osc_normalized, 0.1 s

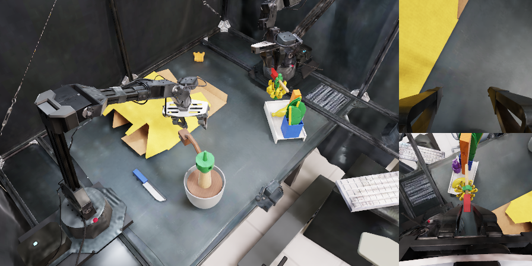R -59 -315 169, -43 20 -88, 41 91 1, 17. L -6 34 100, -12 -32 -94, -83 -49 27, 62. Camera -510 512 918, 45 -44 -78, -71 -71 0

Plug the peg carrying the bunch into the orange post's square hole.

[0.000, 0.000, 0.000, 0.000, 0.000, 0.000, 1.00, -0.043, -0.076, 0.006, -0.040, -0.015, -0.084, -0.99]
